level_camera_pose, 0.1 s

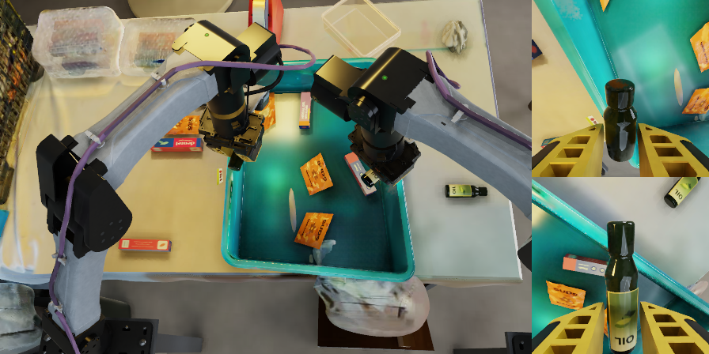R 108 711 279, 13 99 2, 62 -7 -79, 24. L -132 728 321, -3 99 -16, 95 -3 -31, 23. Camera 846, -11 93 35, 99 12 0
R527678320513599502562493421024 L467682330497599484595497469023

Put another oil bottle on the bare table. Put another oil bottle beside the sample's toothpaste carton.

R534675329514599506551498414021 L457677330494599490584500445020
